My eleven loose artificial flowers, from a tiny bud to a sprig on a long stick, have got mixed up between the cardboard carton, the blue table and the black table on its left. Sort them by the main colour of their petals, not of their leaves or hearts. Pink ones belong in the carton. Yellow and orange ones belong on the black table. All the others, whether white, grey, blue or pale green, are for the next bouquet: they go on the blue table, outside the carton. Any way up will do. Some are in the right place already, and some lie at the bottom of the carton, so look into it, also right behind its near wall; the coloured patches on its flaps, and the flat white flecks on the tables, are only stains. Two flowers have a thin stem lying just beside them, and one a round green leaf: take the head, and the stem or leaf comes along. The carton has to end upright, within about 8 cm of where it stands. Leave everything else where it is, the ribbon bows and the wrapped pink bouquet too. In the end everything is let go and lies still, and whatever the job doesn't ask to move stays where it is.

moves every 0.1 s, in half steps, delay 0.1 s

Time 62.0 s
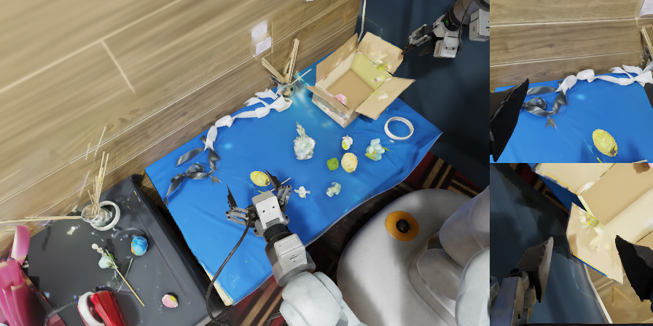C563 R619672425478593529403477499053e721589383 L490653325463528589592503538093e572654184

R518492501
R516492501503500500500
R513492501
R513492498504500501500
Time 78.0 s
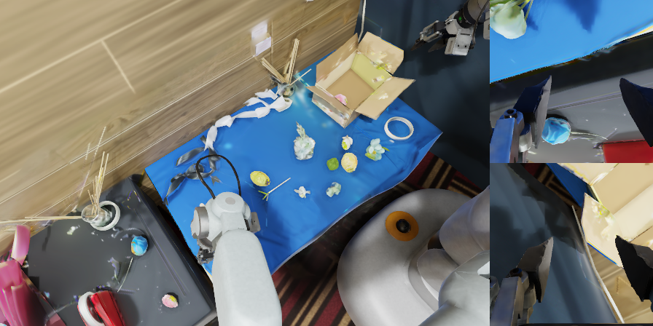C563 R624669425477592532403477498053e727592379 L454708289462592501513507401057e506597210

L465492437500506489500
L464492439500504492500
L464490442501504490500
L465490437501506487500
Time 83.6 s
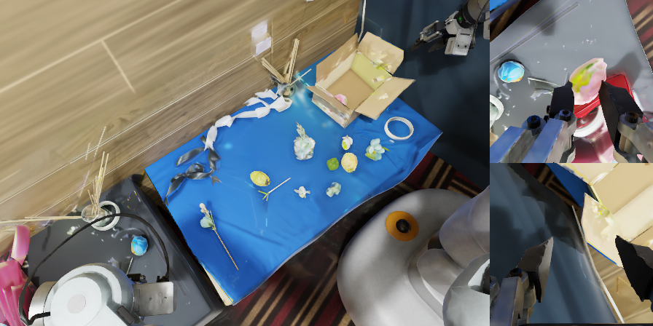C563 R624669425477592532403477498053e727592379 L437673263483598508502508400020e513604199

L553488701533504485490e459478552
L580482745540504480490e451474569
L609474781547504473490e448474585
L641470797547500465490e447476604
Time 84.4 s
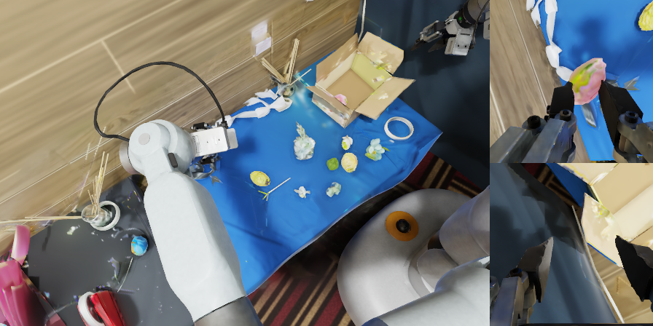C563 R624669425477592532403477498053e727592379 L479661360516579560521556420020e497597231

L635490660516494471490e480500591
L630500633510490471490e490508587
L654506666509474456490e492516616
L724532680501480452490e499524656
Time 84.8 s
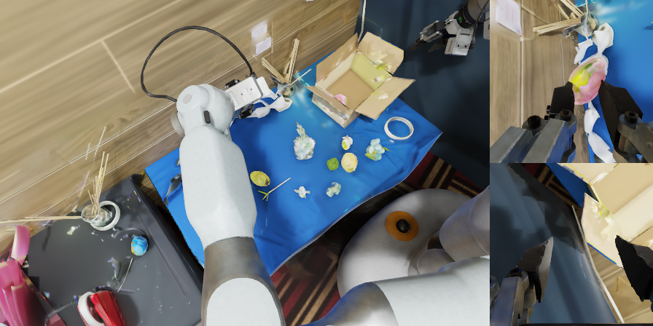C563 R624669425477592532403477498053e727592379 L512658399529564571546556431020e495599252

L708556635490476458490e512532643
L695574596481476465490e523536631
L687584561475482471490e532538621
L671586529472486480490e536538605
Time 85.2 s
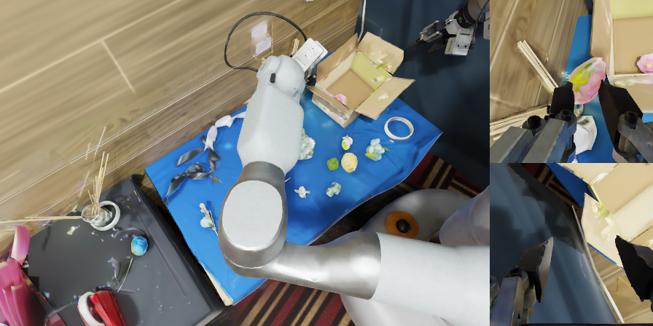C563 R624669425477592532403477498053e727592379 L552671421534564569570532436020e498605280

L646580505473488488490e537536587
L624564493477494492490e535530568
L592548487483498495490e526522549
L551530490489498498490e516514526
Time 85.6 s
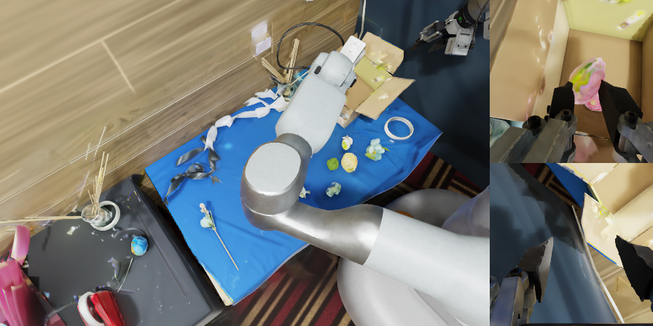C563 R624669425477592532403477498053e727592379 L577685421535572560575516436020e504610294

L518512495e506506511
hold
hold
hold
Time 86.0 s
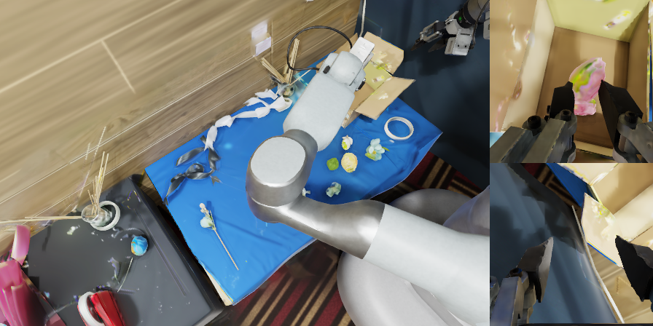C563 R624669425477592532403477498053e727592379 L579687421535574558575515436020e507612298

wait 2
L508524515
L518548531
L513542524e521488536
L508544524e524478539
L507546537
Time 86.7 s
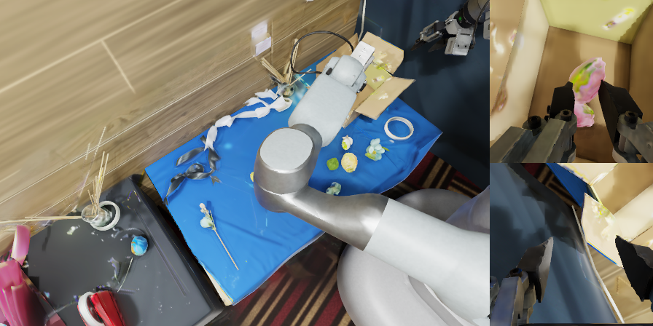C563 R624669425477592532403477498053e727592379 L583694426535573558576514436020e511614304

L517560538
L515562536
L514560538e542510545
L514556535e542506545
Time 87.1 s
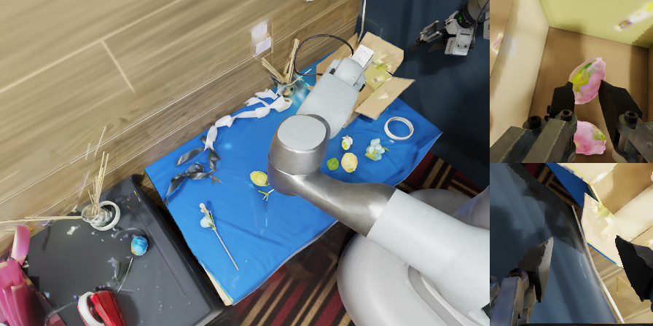C563 R624669425477592532403477498053e727592379 L588706433536573558576514436020e517616312

L502536524
L499528521
L505530518
L510532515
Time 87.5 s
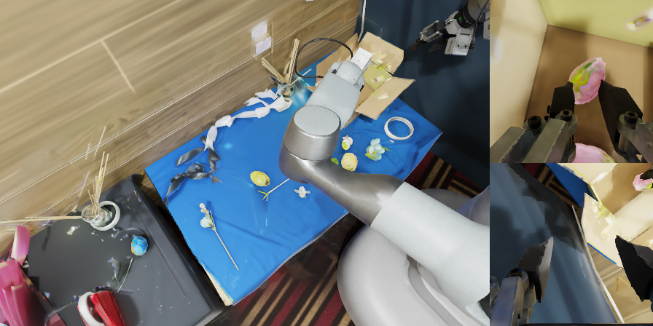C563 R624669425477592532403477498053e727592379 L590712437535573558576515436020e523618317

L506526514
L503520511
L500514508
L499512507e512496511
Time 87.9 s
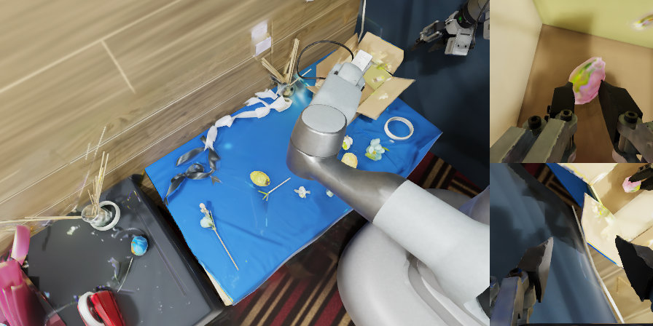C563 R624669425477592532403477498053e727592379 L591715440535573558576515436020e526620320

L502514507e513496512
L503512508
L502512510
L502512507
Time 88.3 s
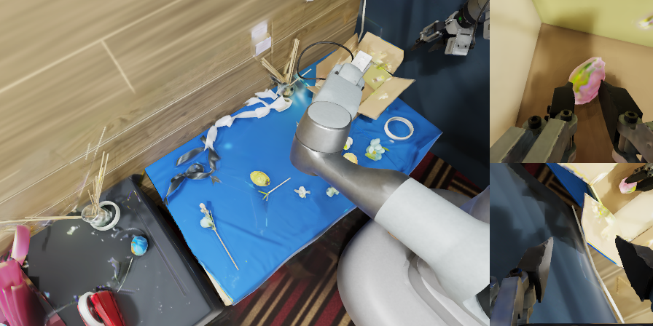C563 R624669425477592532403477498054e727592379 L592717441535573558576515436020e528620321

L500508503500500500528
L497504500500500500528
L499502499500500500524
L499502499500500500509
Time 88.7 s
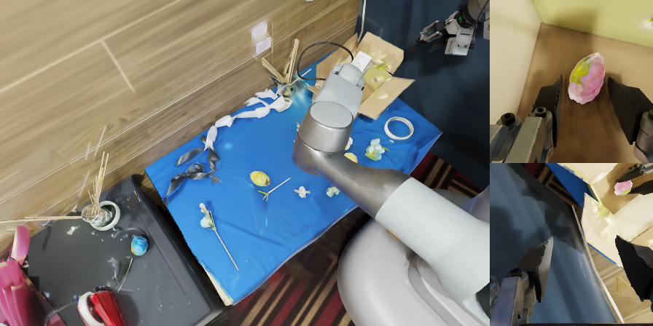C563 R624669425477592532403477498054e727592379 L592718442535573558576515436044e529621322

hold
hold
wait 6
L488478483
L478454465
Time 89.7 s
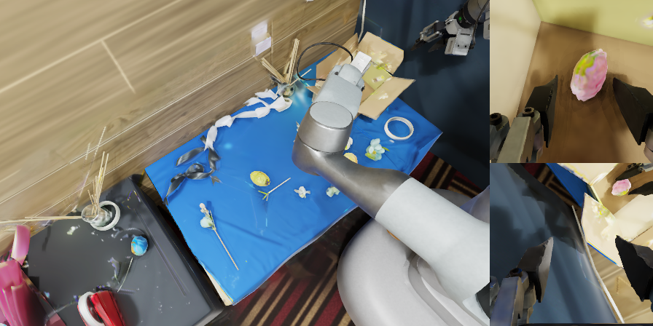C563 R624669425477592532403477498054e727592379 L591718440535574558576514436046e526619319

L469428451
L476416441
L477416434500502500500
L478418433497500500500
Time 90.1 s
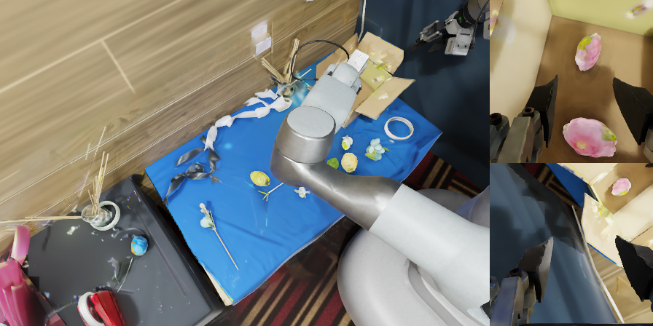C563 R624669425477592532403477498054e727592379 L583704429534574558576515437046e515610310

L485424425493496502529
L489428418490492502529
L499442419489492500522e476428458
L502454428489492500508e488424472
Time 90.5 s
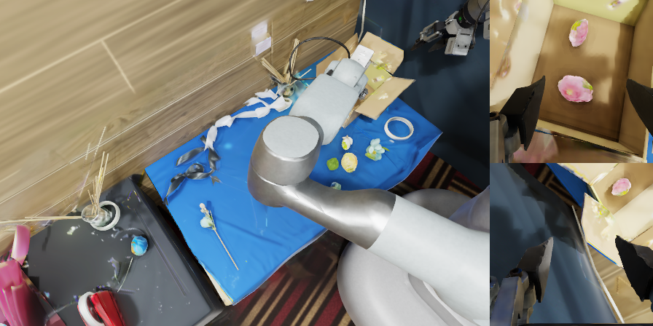C563 R624669425477592532403477498054e727592379 L578691414530578555580510441073e507599299

L499464436489492503500
L496470434487490505500
L501468432487488505500e501434479
L504466435487488505500e508422483
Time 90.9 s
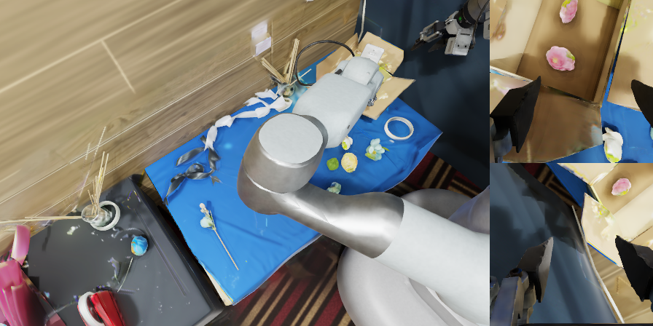C563 R624669425477592532403477498054e727592379 L577686401524583550585506448075e505588294

L499480431488488507500
L498496424486486506500
L499502428486488503500e514442488
L501512435487488505500e523436499
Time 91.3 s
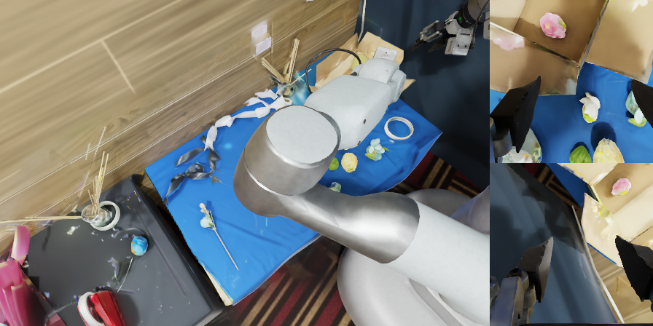C563 R624669425477592532403477498054e727592379 L576684387517589543590504457075e506578291

L495522435489486509500
L499532431489488506500
L501532432487488505500e519468509
L498532432487486505500e525462515
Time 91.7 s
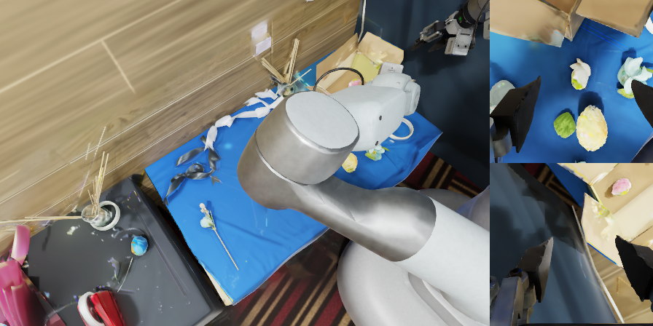C563 R624669425477592532403477498054e727592379 L574690374509592537594504467075e509571291

L495530435490486507500
L495536438490488507500
L500536445490490505500
L501534452492490503500
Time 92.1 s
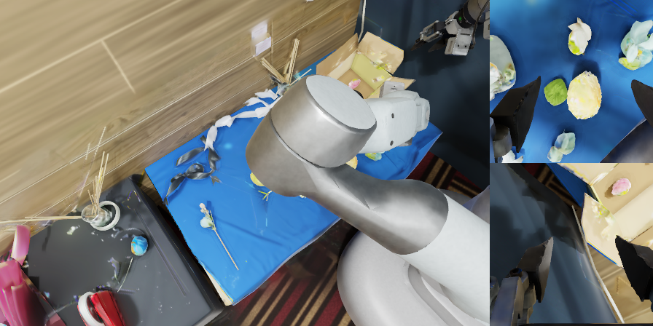C563 R624669425477592532403477498054e727592379 L572697363501595532597507476075e512568294

L502526460493492504500e509504517
L503516473494496503500e507502512
L502516486
L501520493499498501500
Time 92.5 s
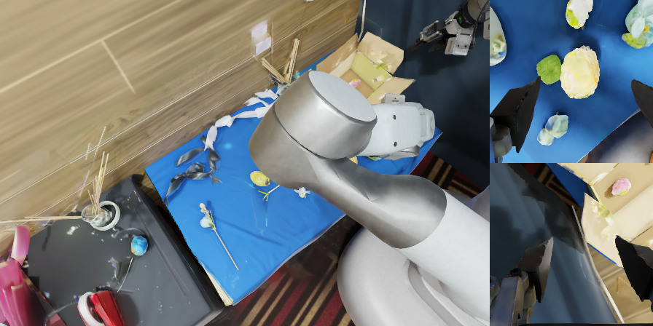C563 R624669425477592532403477498054e727592379 L572701358498596529598508480075e512570296

L500522492
L500516494
L497514497499498501500
L499514499
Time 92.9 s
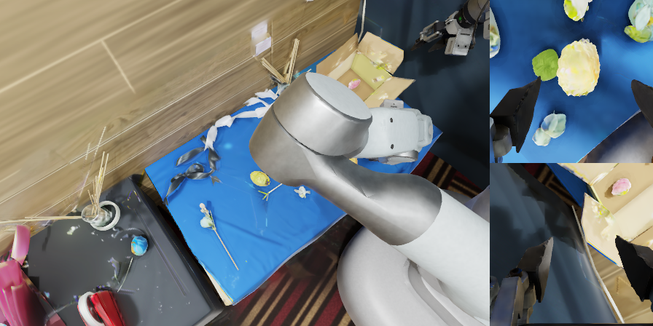C563 R624669425477592532403477498054e727592379 L572704356497596528598508481075e512573298

L499516499
L499512499499498501500e493520502
L497506500e494516500
hold
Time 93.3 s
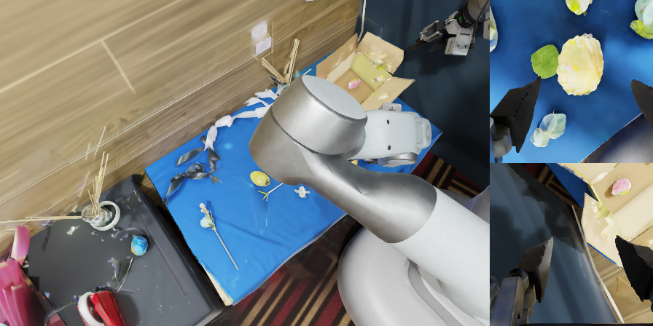C563 R624669425477592532403477498054e727592379 L572707355496596527598509482075e512575299

hold
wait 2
L499522507
L496546513
L496558510
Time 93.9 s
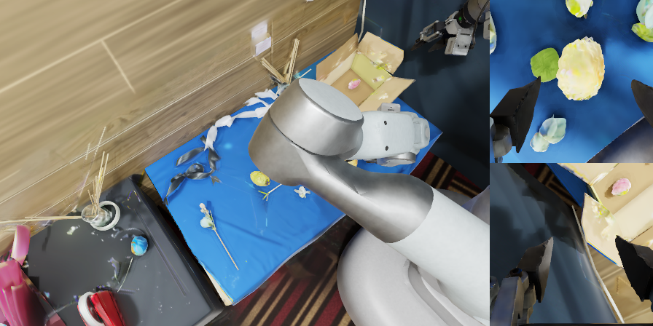C563 R624669425477592532403477498054e727592379 L572711357496596527598509481075e512578301

L495554511
L498542511e493546510
L497534509e492544503
L500518506501500499460
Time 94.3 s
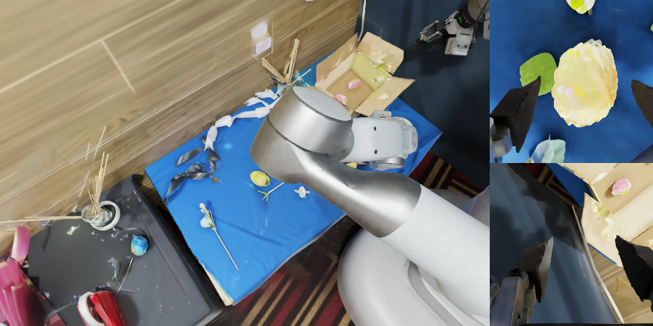C563 R624669425477592532403477498054e727592379 L571720359496596527598509482075e512586304

L500506503500500500460
L500500500500498500460
L500500500500500500460
L503500500500500500464
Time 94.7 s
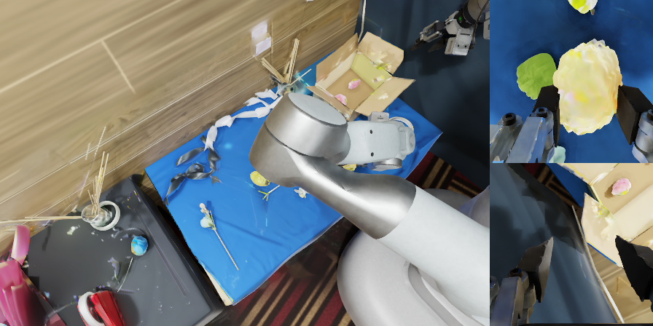C563 R624669425477592532403477498054e727592379 L571721359496596527598509482035e511588304

L501500499500500500466
L501500499500500500466
L500500500500500500466
L500472500
L500442500
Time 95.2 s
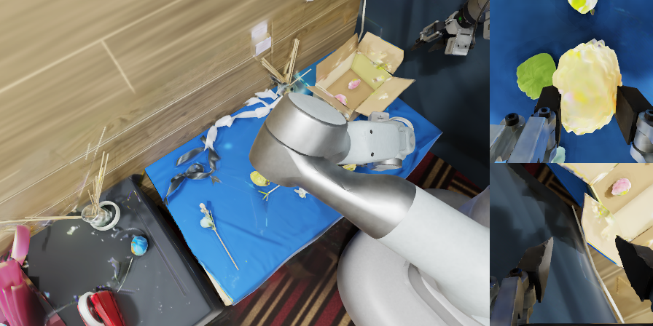C563 R624669425477592532403477498054e727592379 L571719359496596526598509482035e511585302

L502412504
L501402501
L500396503
L500396503
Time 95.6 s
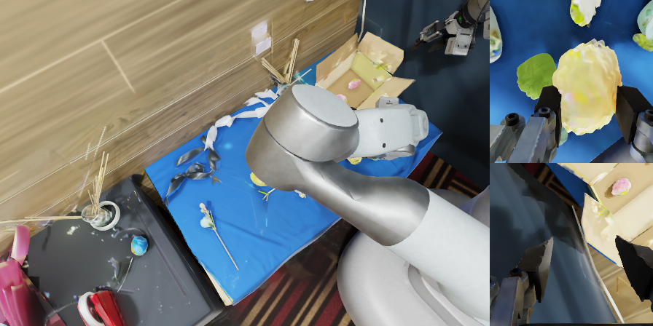C563 R624669425477592532403477498054e727592379 L571701359496596526598508483035e511575296

L500412503
L500426503
L500460500
L500484503e507482493
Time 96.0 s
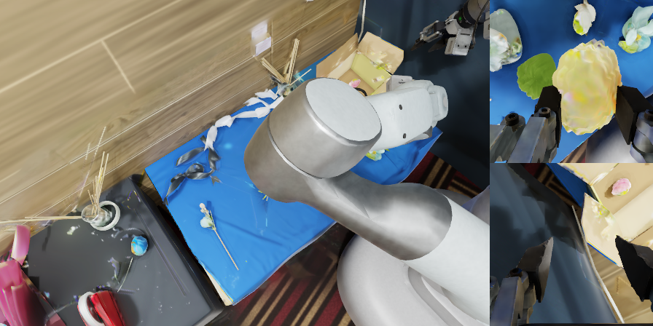C563 R624669425477592532403477498054e727592379 L571687360496596527598509482035e511566290

Le506490500
hold
hold
hold
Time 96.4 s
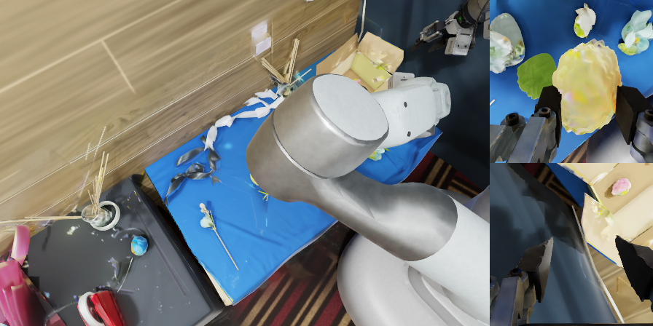C563 R624669425477592532403477498054e727592379 L571687359496596527598509482035e511564289

L489502503500498500490e498498496
L464508515501492499490e495496487
L423514532503482497490e491494475
L375518545506474497490e487492461
L330520546506468497490e484490450
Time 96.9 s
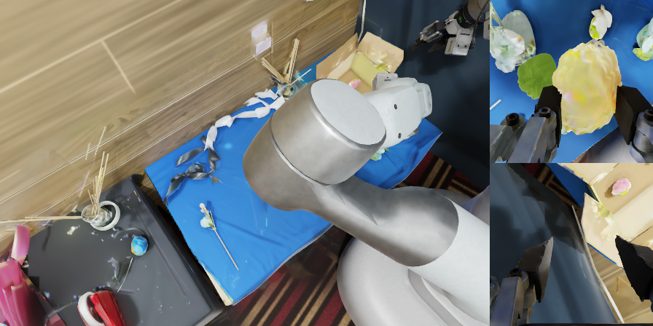C563 R624669425477592532403477498054e727592379 L559690364496596528599506491035e510563285

L289522535507462498490e484490441
L251522516507460501490e484490435
L222520483509460503490e484492430
L201514444507460504490e486494424
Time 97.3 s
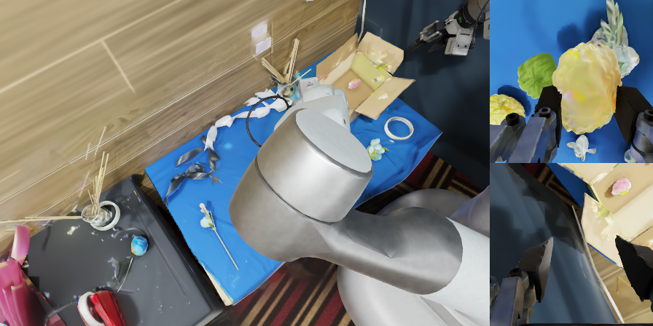C563 R624669425477592532403477498054e727592379 L513694366491595531599504516035e507561272

L197510399504460504490e486498421
L208506358502462507490e489502421
L323502399500478506490e494502453
L343502380499480504490e496504455
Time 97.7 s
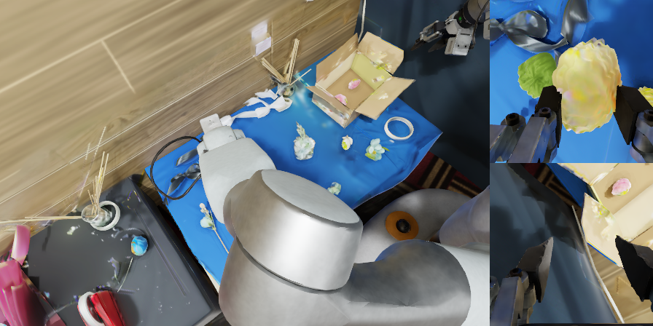C563 R624669425477592532403477498054e727592379 L461697343481594529592507539035e505561258

L331500336497480500490e495506444
L297504269492472503490e495514429
L344500277490476502490e497512439
L385496298490480502490e498512449
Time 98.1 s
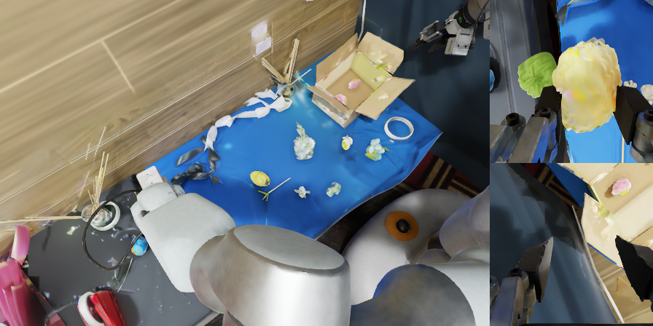C563 R624669425477592532403477498054e727592379 L431698306479595523586507550034e504563248

L417496329492484500490e499512458
L445496369493490499490e499510469
L468496420496494499490e499506483
L483496468e501502493
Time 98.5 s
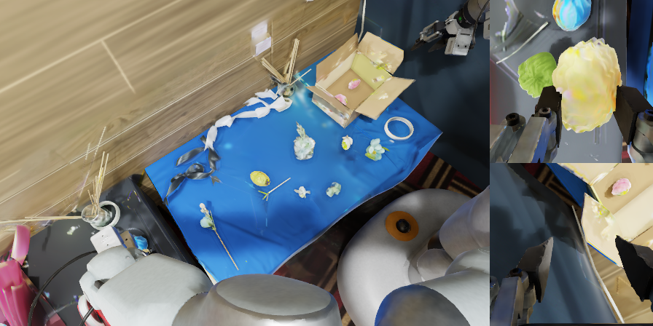C563 R624669425477592532403477498054e727592379 L420698279479596517582508556034e504565241

L493496493
L496498499
L496498499
hold
hold
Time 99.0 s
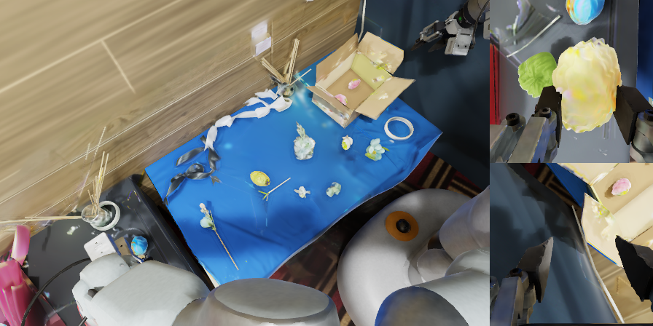C563 R624669425477592532403477498054e727592379 L419698278479596517582509556034e503566241

L500528500
L500550500
L503548497
L499534499
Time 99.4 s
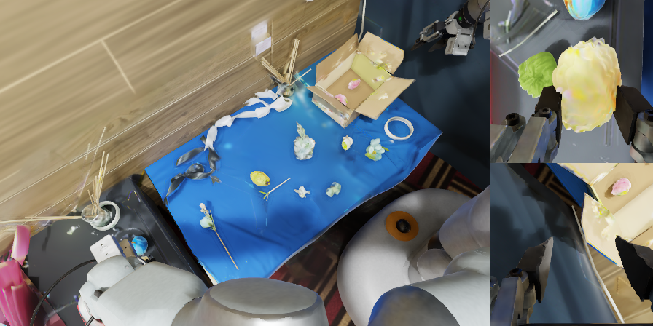C563 R624669425477592532403477498054e727592379 L420705277479596516582508556034e502569241

L494530503
L499532499e491516519
L499526499e494512519
L499520499
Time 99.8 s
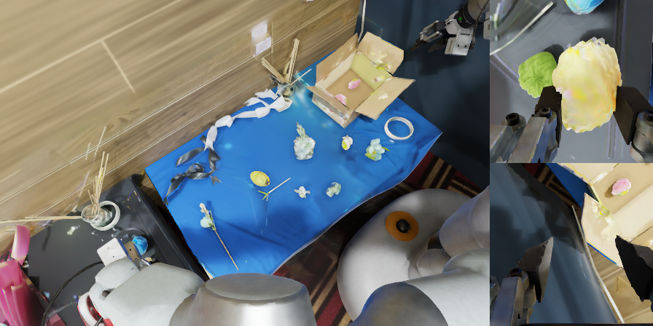C563 R624669425477592532403477498054e727592379 L419711278479596517582508557034e500573243

L499512499
L497510500
L497512500
L499516499
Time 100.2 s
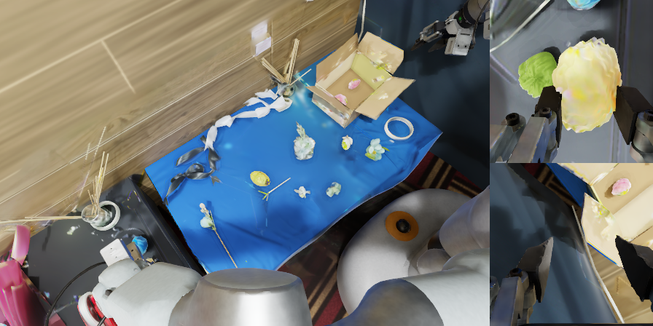C563 R624669425477592532403477498054e727592379 L419713278479596516582508556034e499574245

L497516500
L497510500
L497504500501500501528
L497502500501500501528
